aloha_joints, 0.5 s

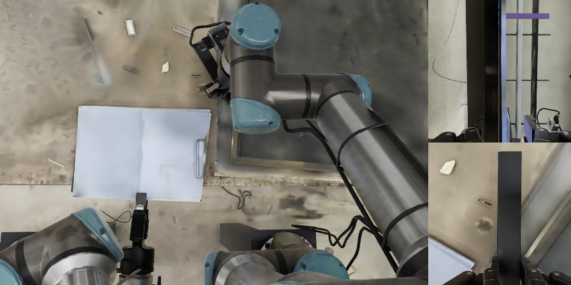R joints 91 -85 129 -132 -91 151, 408 -139 54, -3 -1 -100, 50 -87 0, 29. L joints -61 -49 151 -103 -59 -90, 159 57 7, 100 -5 0, 0 0 100, 50. Camera 153 -12 863, 16 -12 -98, 0 -99 12
[-1.071, -0.849, 2.638, -1.793, -1.026, -1.570, 0.57, 1.592, -1.489, 2.252, -2.310, -1.580, 2.643, 0.33]

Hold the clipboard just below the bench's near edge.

[-1.068, -0.847, 2.638, -1.795, -1.023, -1.571, 0.11, 1.592, -1.489, 2.252, -2.310, -1.580, 2.642, 0.00]
